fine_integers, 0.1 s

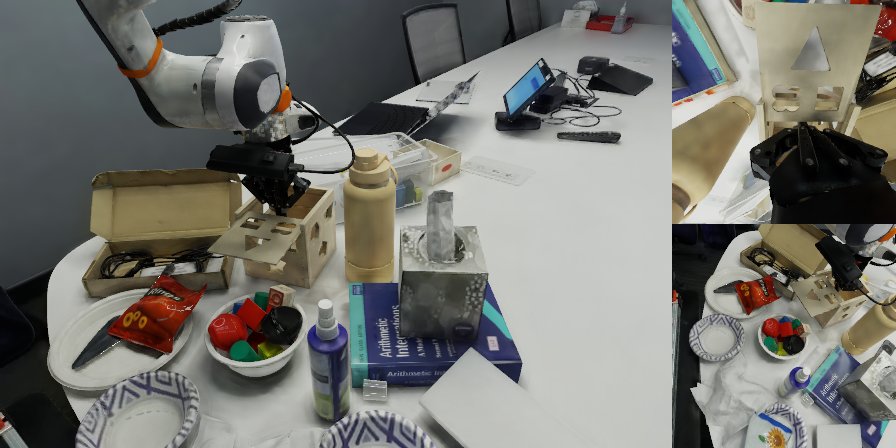R 563 203 123, 8 3 -100, -32 95 0, 0. Camera 69 -349 558, 65 55 -53, 63 -78 -4
56307,20291,12268,-4943,30141,248,0

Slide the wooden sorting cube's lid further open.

55906,20162,12514,-4903,30127,280,35
